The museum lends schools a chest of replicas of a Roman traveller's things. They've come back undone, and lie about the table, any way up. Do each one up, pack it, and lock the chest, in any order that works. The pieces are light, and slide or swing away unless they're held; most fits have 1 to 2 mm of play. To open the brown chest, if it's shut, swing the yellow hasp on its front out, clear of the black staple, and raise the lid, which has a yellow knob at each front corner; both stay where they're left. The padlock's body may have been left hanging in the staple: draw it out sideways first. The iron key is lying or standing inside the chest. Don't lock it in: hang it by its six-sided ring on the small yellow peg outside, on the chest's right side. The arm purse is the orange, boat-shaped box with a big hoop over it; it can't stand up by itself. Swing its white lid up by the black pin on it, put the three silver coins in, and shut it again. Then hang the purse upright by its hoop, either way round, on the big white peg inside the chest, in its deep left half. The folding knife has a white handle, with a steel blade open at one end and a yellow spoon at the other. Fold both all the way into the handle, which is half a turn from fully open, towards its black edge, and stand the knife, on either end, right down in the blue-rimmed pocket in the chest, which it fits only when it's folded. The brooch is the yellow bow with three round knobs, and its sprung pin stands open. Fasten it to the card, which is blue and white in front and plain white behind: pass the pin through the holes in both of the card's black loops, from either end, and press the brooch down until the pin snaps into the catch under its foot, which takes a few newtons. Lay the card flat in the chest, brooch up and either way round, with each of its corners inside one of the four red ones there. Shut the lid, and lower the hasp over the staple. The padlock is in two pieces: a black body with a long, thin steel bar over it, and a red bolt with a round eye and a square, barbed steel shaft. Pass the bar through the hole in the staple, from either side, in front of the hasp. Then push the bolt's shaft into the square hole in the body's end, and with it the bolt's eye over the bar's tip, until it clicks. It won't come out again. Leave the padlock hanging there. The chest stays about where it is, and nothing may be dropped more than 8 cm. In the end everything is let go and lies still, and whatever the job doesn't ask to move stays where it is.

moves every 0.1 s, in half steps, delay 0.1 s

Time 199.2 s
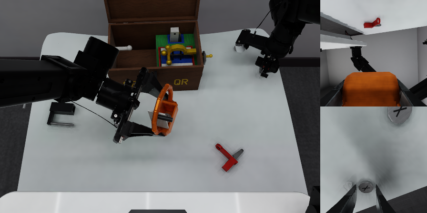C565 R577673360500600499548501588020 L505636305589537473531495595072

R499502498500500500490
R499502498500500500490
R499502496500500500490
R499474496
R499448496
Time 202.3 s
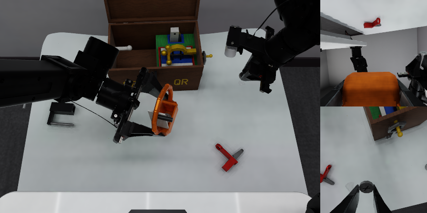C565 R548640333462592503523506597020 L505636305589537473531495595072

R439458456506490521490
R439458456506490523490
R439460456506490523490
R439460456506490523490
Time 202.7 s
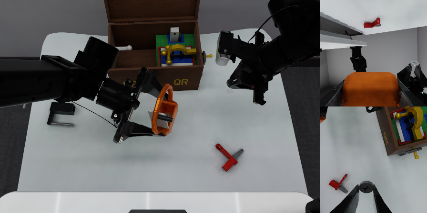C565 R538633324451587503516506599020 L505636305589537473531495595072

R437460457506490521490
R437460457504490522490
R437460457505490524490
R439462456505488524490
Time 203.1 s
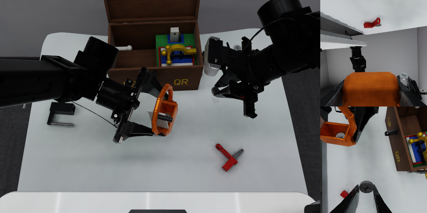C565 R528627315442581502509504600020 L505636305589537473531495595072

R444466463506490523490
R456474474504492518490
R460482483504492518490
R462488484504492518490
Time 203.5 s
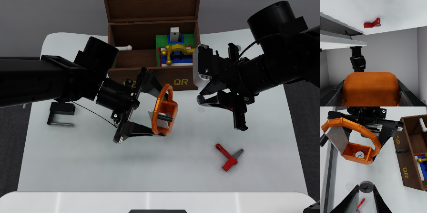C565 R520624309434575500503502600020 L505636305589537473531495595072

R465490485504494516490
R469488490504494516490
R472488493503494514490
R476488494502494512490
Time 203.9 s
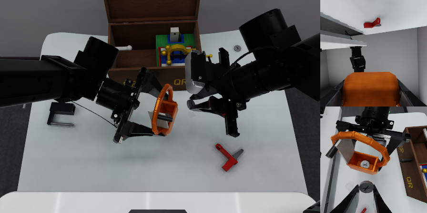C565 R515624307430571499500501600020 L505636305589537473531495595072

R478490491504494511490
R478492491504496511490
R478490491502496512490
R482488496502496510490
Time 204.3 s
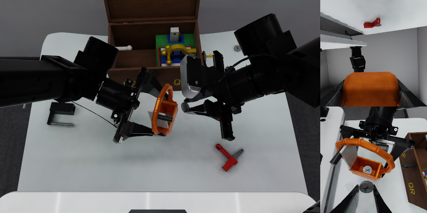C565 R513624305427569499498500600021 L505636305589537473531495595072

R489488498501496508490
R491490499502498506490
R491490499
R494492500
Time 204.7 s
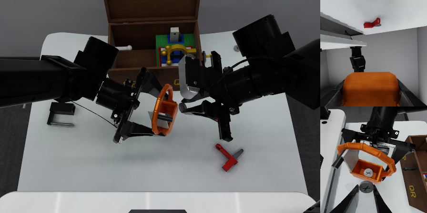C565 R512623305426568498497500600021 L505636305589537473531495595072

R494492500
R494492500
R494492502
R494492502
R494492500
R494492500
R494492502
R494492500
R494492500
R473500502502496506490
R452506503505496509490
R453514505505498507490
